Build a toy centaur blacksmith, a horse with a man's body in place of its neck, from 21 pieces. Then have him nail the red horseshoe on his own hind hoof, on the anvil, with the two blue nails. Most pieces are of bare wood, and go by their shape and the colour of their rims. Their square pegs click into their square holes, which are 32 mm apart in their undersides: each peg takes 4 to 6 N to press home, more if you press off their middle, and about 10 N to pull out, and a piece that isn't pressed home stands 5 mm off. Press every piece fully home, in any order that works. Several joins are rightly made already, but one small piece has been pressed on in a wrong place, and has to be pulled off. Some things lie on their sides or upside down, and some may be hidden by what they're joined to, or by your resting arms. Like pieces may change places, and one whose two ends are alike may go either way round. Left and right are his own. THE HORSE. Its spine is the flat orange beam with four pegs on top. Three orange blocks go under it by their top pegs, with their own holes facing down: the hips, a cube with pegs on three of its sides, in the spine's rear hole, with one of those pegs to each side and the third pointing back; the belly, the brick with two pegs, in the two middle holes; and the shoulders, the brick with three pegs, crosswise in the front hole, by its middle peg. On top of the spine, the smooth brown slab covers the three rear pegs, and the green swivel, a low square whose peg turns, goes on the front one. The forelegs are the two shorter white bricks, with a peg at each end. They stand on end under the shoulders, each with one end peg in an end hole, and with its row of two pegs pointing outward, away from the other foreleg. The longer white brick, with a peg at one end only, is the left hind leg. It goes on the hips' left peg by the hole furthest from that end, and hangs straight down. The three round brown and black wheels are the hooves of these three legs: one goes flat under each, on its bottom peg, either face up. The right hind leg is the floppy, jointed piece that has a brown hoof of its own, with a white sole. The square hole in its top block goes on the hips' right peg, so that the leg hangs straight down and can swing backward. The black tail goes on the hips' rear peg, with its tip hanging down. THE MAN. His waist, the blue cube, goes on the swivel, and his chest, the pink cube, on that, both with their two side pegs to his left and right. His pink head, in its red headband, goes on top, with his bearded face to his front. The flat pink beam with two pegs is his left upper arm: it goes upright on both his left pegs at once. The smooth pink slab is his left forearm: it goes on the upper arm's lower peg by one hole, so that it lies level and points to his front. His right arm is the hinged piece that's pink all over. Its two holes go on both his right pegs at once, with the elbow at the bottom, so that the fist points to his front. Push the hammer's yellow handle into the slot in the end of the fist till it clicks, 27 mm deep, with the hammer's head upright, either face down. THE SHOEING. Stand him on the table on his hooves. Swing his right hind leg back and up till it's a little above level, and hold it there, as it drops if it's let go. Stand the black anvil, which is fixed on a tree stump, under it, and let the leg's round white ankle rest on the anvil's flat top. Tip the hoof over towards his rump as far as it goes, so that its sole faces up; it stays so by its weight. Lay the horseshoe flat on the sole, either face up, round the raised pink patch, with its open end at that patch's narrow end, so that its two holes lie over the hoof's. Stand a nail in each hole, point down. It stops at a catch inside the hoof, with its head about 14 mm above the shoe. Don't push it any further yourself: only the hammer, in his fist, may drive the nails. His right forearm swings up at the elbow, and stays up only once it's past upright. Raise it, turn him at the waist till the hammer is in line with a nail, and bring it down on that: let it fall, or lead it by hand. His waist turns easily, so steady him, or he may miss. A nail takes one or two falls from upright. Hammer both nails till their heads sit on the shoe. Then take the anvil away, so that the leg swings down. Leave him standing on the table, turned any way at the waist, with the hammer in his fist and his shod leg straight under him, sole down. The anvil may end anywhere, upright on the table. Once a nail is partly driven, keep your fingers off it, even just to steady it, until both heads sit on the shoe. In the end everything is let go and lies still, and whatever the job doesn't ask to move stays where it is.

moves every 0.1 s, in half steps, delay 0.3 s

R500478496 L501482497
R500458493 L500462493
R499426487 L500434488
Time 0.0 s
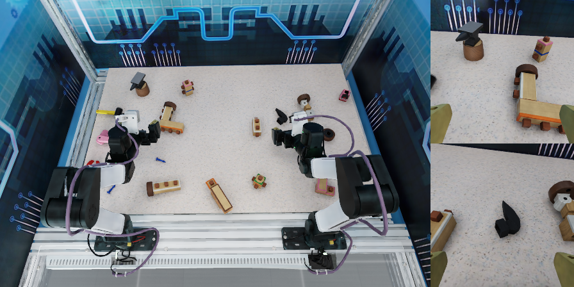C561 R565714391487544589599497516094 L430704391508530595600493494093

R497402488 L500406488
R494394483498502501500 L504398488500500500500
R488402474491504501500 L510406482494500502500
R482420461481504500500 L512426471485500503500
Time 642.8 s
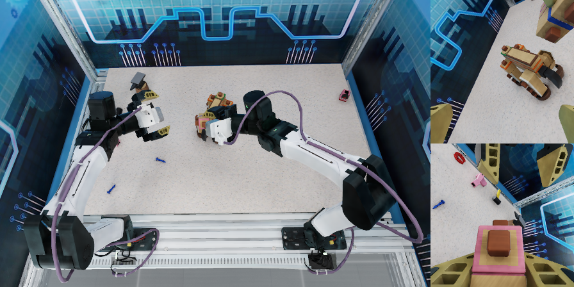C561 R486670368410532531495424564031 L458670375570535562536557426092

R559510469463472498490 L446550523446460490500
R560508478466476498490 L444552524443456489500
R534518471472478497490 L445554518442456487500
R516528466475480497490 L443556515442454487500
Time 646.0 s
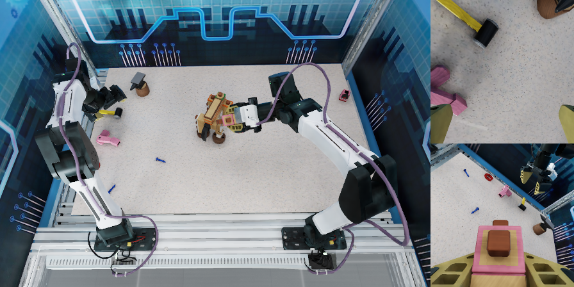C561 R501669367407537506483444581031 L401701402509594534582473551092

R500506500 L443556425447444498500
R500506500 L441554423448444500500
R500506500 L445558421448446500500
R500506500 L451560420449450502500
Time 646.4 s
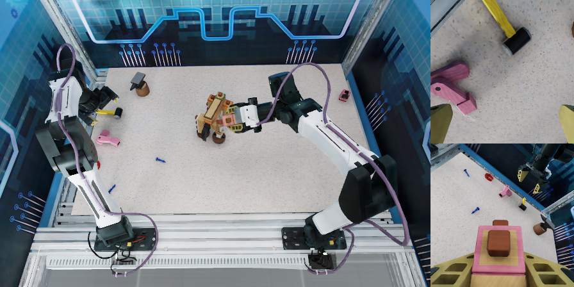C561 R502669367407537506483444581031 L392706402504597524566479572092

R500504500 L463552424455460500500
L478550429461472499500
L487546435467482500500
L492548439468488499500
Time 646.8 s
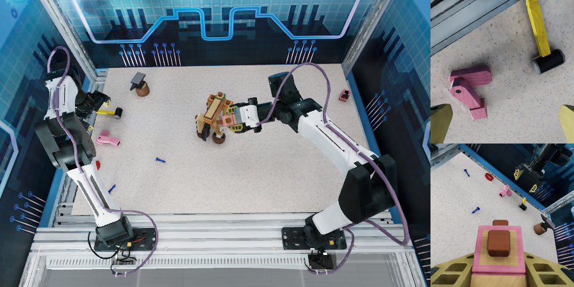C561 R501669367408538506483444581031 L384711399500599513548488587092

L494554439468490499500
L494558439470492498500
L494560439471494499500
L494560442471494499500
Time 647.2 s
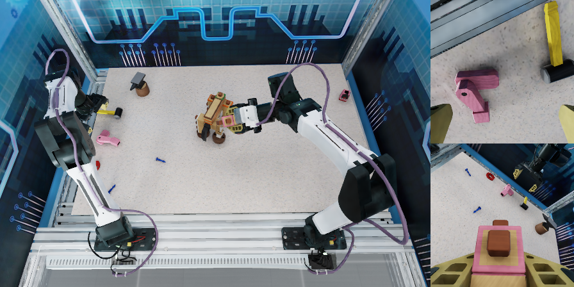C561 R502670367408538506482445582031 L383713398500600510541491591092

L492556446474494500500
L491550449474494500500
L493546448474494500500
L493542448474494500500
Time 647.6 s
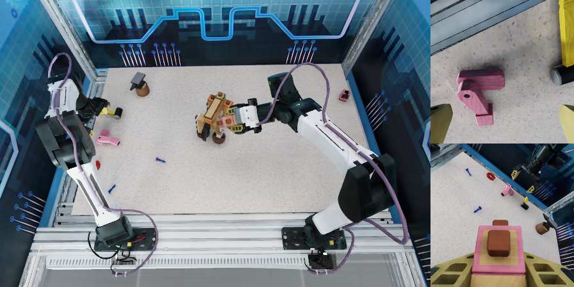C561 R502670367408538506482445582031 L383717396500600507541493591092

L493540445474494500500
L493540445474494500500
L495540444474494500500
L495538444474494500500
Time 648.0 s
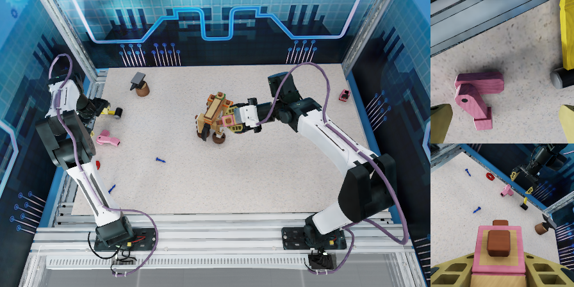C561 R502669367408538506482445582031 L383718397500600508541493591092

L495538444474494500500
L495536444474494500500
L495536444474494500500
L495536444473494498500
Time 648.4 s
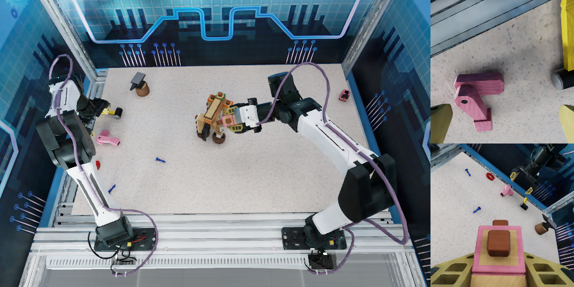C561 R502669367408538506482445582031 L383719397500600508540493591092

L495536444473496498500
L495534444474496500500
L493534445474496500500
L493534445474496500500
L495534444474494500500
L495534444474494500500
L495534444474496500500
L495534444473496498500
L495536444473496498500
L495534444474496500500
L494534447476496499500
L494534447474496500500
L495534444474496500500
L495536444473496498500
L495534444474496500500
L495534444474496500500
L495534444474496500500
L495534444473496498500
L495534444473496498500
L495530451477496498500
L498528452477496498500
L498526452477496498500
L499526453477496498500
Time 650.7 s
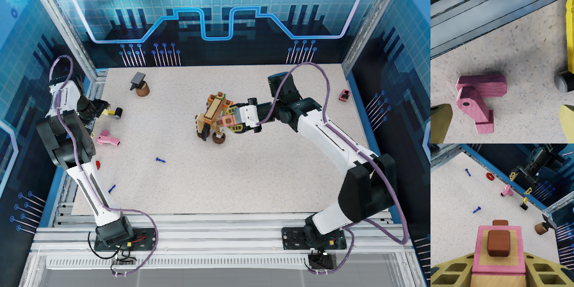C561 R502669367408538506482445582031 L382720396499600506540494591092

L497534436470494498500
L497542421465494497500
L498546411460492497500
L498540418462494496500
L500530429466494496500
L502524437471496495500
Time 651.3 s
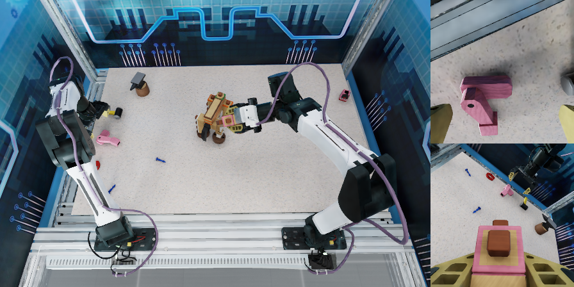C561 R502669367408538506482445582031 L382721394499600504539497592092

L503520441473496496500
L503518441473496496500
L504514450479496497500
L504512457482498497500
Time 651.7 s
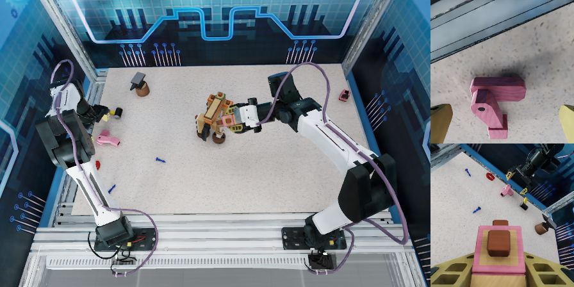C561 R502669367408538506482445582031 L381723392499600500539501592092

L505510463483498496500
L504506469486498497500
L504504473489498498500
L504502481491498497500
L505498485493500497500
L505498485493500497500
L505498485493500497500
L504500483492498498500
L502498485492498498500
L502498485493500497500
L504500483493500497500
L505502482492500498500
L504502481492498498500
L505502482492498498500
L504502481492498498500
L505502482492500498500
L504502481492498498500
L504502481492498498500
L504502481492498498500
L504502481492498498500
L504502481492498498500
L504502481492500498500
L505502482492500498500
L505502482493500497500
L504502483493500497500
L504502483493500497500
L505502485493500497500
L504502483493500497500
L505502485493500497500
L505502485493500497500
L505502485493500497500
L510506482492500495500
L513510480491500494500
L511522481492500495500
L511534481492500495500
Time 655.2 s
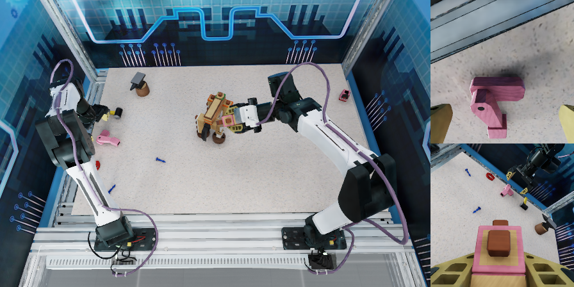C561 R502669367408538506482445582031 L381723392499600500538501592092

L511542484493500497500
L506540494
L502538503
L500530504
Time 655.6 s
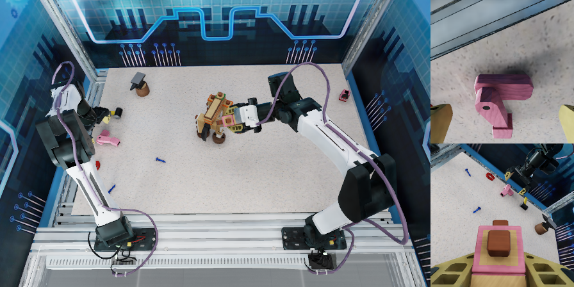C561 R502669367408538506482445582031 L382725390500600496538503592092

L500532504
L500534504
L501536502
L501540502
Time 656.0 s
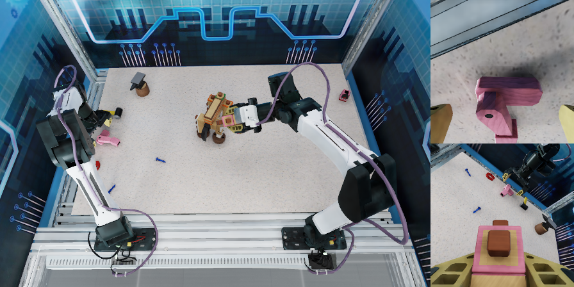C561 R502669367408538506482445582031 L383728389500600496538504592092

L502538499
L501532502
L503526501
L503522501
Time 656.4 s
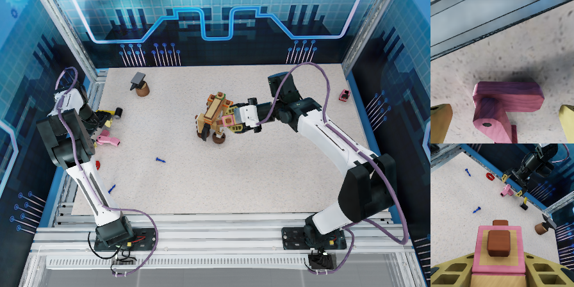C561 R502669367408538506482445582031 L383730389500600497538503592092

L502522499
L502522499
L502522499
L502522499
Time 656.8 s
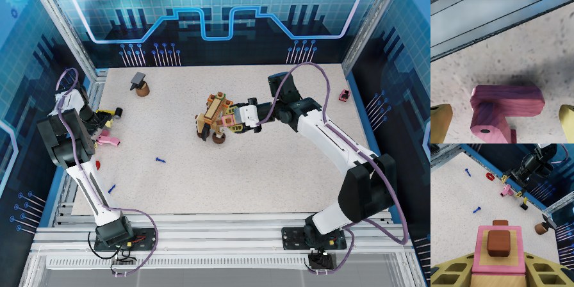C561 R502669367408538506482445582031 L382731389500600497538503592092

L502522499
L502522499
L503520498
L502512499
L501504502
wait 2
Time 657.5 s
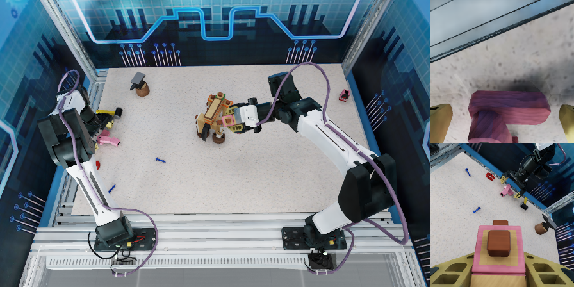C561 R502669367408538506482445581031 L383733389501600496538504592092

hold
L500500500500500500460
L500500500500500500460
L500500500500500500475
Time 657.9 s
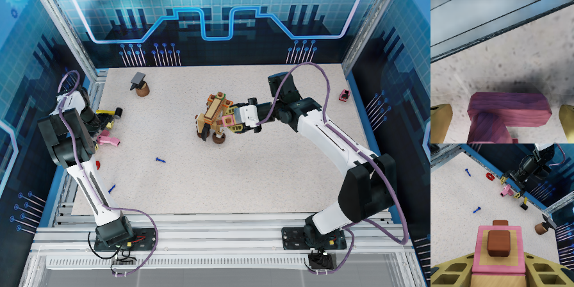C561 R502669367408538506482445581031 L383733389500600496538503592092

L500500500499500498487
L500500500499500498487
L500500500500500500487
hold
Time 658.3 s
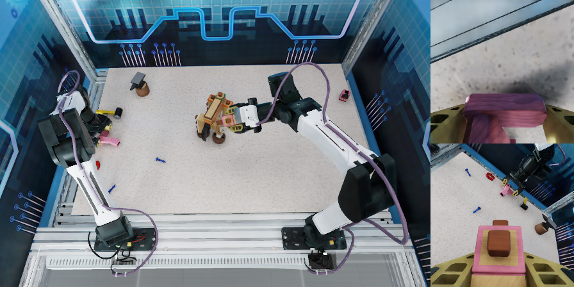C561 R502669367408538506482445581031 L383733389500600496538503593061

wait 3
R490500488500496500490 L502472499
R479500475501492502490 L500444500
R472502468501488502490 L511418495504506495490
R465502461501486502490 L523396492509510492490
R471502466501488502490 L529400486509512492490
R483502478500492500490 L549396480519520488490
R491502487 L567400478528528484490
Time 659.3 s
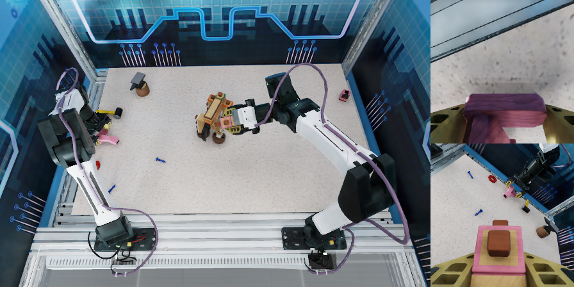C561 R499669364408538503480445581031 L383731390501600496538503592061

R496502491 L586412471532536479490
R496502491 L592422477535540477490
R496502491 L590430488541540476490
R496502491 L588432493544540476490
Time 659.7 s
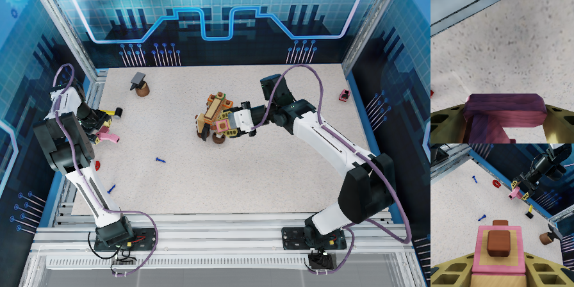C561 R497669362408538500477445580031 L389721386507600501544496590061

R496502491 L588430493547542477490
R496502491 L590426497550542478490
R497502492 L589424495550542478490
R497502492 L591426494549542476490
